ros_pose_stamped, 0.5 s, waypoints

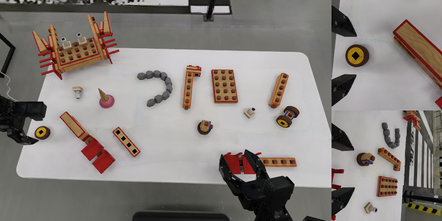R 327 -125 123, 85 19 -50, 22 -98 0, 73. L 416 570 41, 0 0 -100, -100 -9 0, 75. Camera 213 86 740, 39 1 -92, 2 -100 0
right_pose: {position: {x: 0.3270, y: -0.1250, z: 0.1231}, orientation: {x: -0.860, y: -0.096, z: -0.498, w: 0.053}}
right_gripper: {position: 0.0730}
left_pose: {position: {x: 0.4158, y: 0.5702, z: 0.0411}, orientation: {x: -0.738, y: 0.675, z: -0.002, w: 0.000}}
left_gripper: {position: 0.0751}

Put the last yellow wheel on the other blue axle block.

right_pose: {position: {x: 0.3270, y: -0.1250, z: 0.1231}, orientation: {x: -0.860, y: -0.095, z: -0.499, w: 0.053}}
right_gripper: {position: 0.0734}
left_pose: {position: {x: 0.4161, y: 0.5689, z: 0.0103}, orientation: {x: -0.735, y: 0.678, z: 0.000, w: -0.003}}
left_gripper: {position: 0.0745}
